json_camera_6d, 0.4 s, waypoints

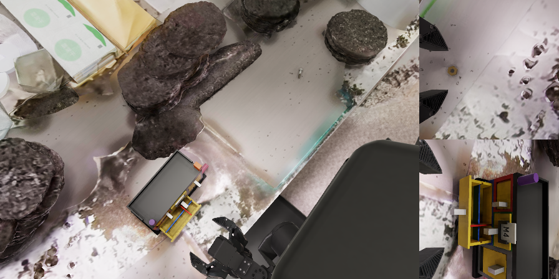R -18 257 844, -60 -16 79, 57 -77 28, 99. L -248 413 768, -15 29 94, 26 -91 32, 60. Camera 946, 0 -31 -95
{"right": {"position": [-0.018, 0.257, 0.844], "rotation": [-0.563, -0.614, -0.554, 0.571, -0.773, 0.276], "gripper": 0.099}, "left": {"position": [-0.248, 0.413, 0.768], "rotation": [-0.955, -0.291, -0.060, 0.257, -0.910, 0.324], "gripper": 0.060}}

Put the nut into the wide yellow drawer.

{"right": {"position": [0.013, 0.234, 0.850], "rotation": [-0.583, -0.460, -0.670, 0.323, -0.888, 0.329], "gripper": 0.108}, "left": {"position": [-0.238, 0.426, 0.805], "rotation": [-0.974, -0.073, -0.214, 0.001, -0.948, 0.319], "gripper": 0.060}}
